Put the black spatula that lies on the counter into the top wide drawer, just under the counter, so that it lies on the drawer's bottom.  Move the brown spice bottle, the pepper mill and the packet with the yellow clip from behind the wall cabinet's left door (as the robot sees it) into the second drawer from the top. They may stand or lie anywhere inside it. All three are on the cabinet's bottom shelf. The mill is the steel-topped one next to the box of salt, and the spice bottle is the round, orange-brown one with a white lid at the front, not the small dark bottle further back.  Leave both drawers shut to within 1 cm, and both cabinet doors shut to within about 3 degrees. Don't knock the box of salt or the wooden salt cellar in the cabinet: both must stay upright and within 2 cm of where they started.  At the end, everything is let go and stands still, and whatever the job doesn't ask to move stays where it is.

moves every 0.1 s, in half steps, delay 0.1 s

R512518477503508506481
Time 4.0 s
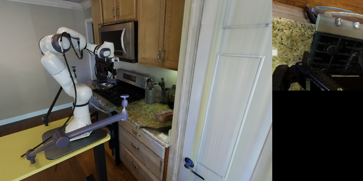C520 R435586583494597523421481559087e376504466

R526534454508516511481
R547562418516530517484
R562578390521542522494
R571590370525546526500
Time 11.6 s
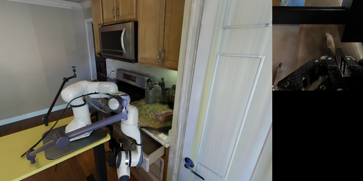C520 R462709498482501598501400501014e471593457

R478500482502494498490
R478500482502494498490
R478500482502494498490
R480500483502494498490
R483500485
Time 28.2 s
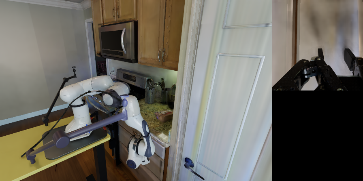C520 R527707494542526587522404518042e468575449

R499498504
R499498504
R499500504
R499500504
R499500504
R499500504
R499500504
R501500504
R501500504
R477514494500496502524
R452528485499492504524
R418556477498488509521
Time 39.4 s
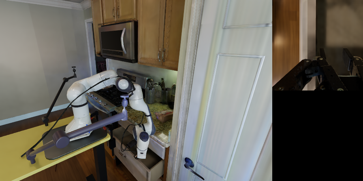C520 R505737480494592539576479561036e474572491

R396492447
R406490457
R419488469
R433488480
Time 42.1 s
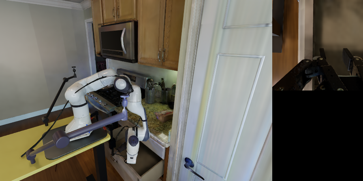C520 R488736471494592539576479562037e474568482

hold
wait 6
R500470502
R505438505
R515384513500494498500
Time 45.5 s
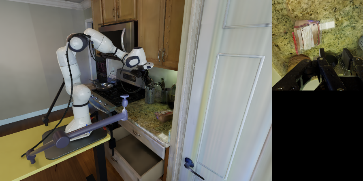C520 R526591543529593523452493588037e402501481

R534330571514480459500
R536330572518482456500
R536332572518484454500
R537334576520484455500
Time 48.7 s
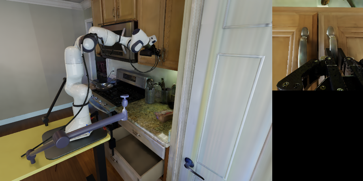C520 R554532584564557552437500578015e411504494

R422506454501520496486
R388506438503526495490
R354506430507528493490
R329506429507530493490
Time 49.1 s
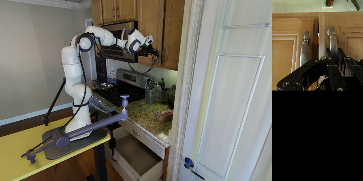C520 R546532579570556544447501585015e403502488

R307506438506530491490
R294506446506532489490
R285506464506532487490
R282506479504532487490
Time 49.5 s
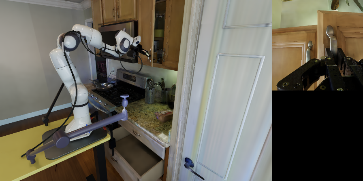C520 R524531571578552533461499592015e382502480

R284506499501534485490
R287504517501534484490
R295504536501534482490e344576492
R306504552501532482490e371572498
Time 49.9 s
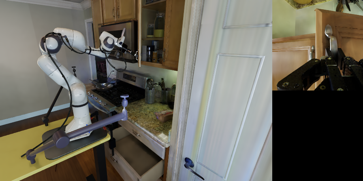C520 R495531570585550518479500598014e358510477

R321504567502532481490
R336504579502532481490
R352504590503534483490
R368504595503536485490
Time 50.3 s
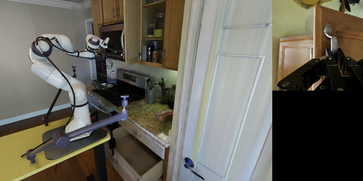C520 R470531579590544506492501600013e344517479

R385504602502540487490
R398504605502542487490
R418504601500542490490
R430506599500538492490
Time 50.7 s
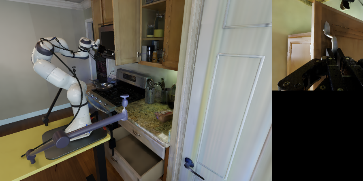C520 R447531598593536490510501599012e341522493

R452506577503530495490
R467506559504524497490
R484506534504516499490
R493506518504510499490
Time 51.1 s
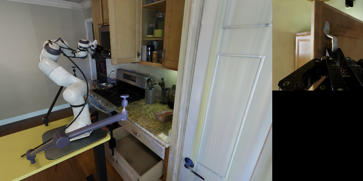C520 R441531607592535480520502598011e342524507

R500506508504508497490
R503506504504506497490
R502506502502506498490
R502506502502506498490
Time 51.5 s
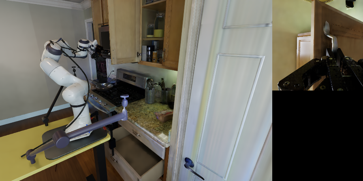C520 R440531609591535479522502598011e343525510

R504506501502506498490
R504506499502504498490
R506506497
R507506495
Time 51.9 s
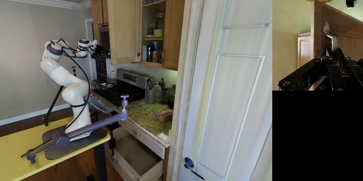C520 R440531610591535478523501597011e343525511

R507506495
R507506497
R506506497
R506506497
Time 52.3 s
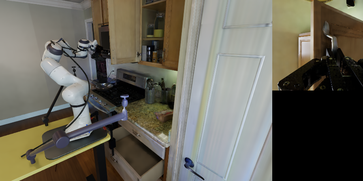C520 R440531609591535478524500597011e343525511

R506506497
R506506497
R506506499
R504506499
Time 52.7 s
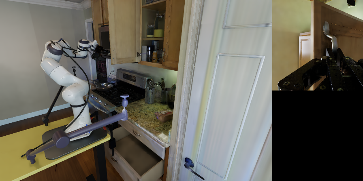C520 R440531609591534477524500597011e343525511

R475496509500500500540
R447486518500500500540
R417472522499498506540
R397450524502492510539
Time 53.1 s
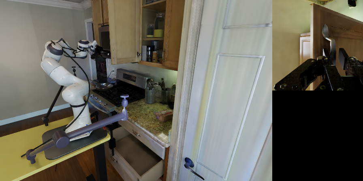C520 R436532610591534476526501597033e343525511

R411438495504484530530
R436434462505476548520
R463434426505466566510
R482438406505458580500
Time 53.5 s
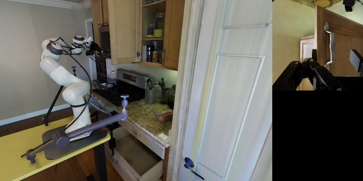C520 R427525607588543480522500597062e345522506

R501454398499448588500
R511468400494440587500
R527476407487428580500
R537474409483418570500
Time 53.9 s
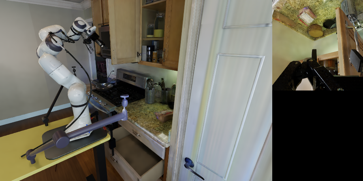C520 R431516589562579497498505600062e357510486

R553474414479406561500
R563472416478398555500
R579472424479392551500
R591470432483388548500
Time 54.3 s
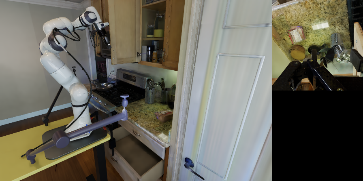C520 R443516574533594505454512588062e370504479

R615468453491392540500
R639468471499396535500
R657472502510414522500
R668474527521430512500
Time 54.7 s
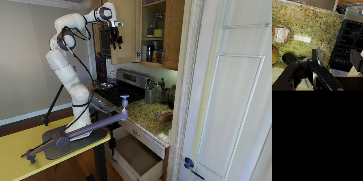C520 R465518566510599508417504556062e386501482

R669476553531450500500
R671474571539464492500
R673470583548472485500
R674466587553476482500
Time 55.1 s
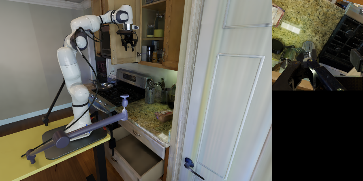C520 R490522574505598521409496540062e402502490

R670462598563478476500
R664458609572480472500
R643452619579480468500
R624448623583480468500
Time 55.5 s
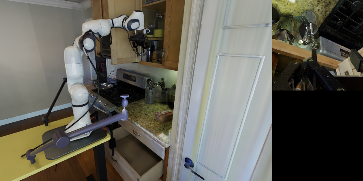C520 R512525589508588546406492532062e412504495

R598446619585480465500
R581442615585482463500
R566442601579486464500
R560440588573490466500
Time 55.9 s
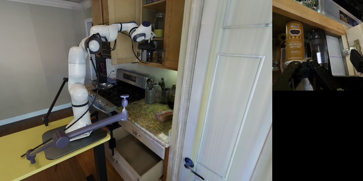C520 R527525613508557582402490517062e420507500

R548440560557494471500
R542440539544498473500
R533438512528502476500
R526432497520504478500
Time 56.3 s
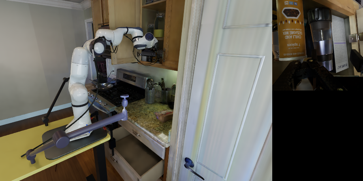C520 R531526623507539592401492511062e424509503

R520430488515506481500
R520432486513506481500
R517434484511506482500
R517436484511506482500
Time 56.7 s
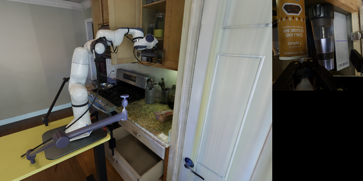C520 R532524624508535593401494511062e425510503

R511448486508504486500
R504466487504502491500
R500484492
R499496496
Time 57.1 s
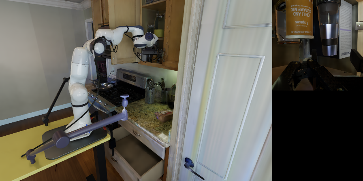C520 R534516623511531595401500512062e424509502

R500504498
R500508498
R500508498
R498508498
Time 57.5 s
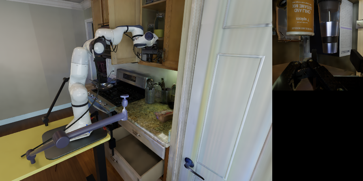C520 R534516622512531595401500512062e424509502

R498506500
R496502501
hold
hold
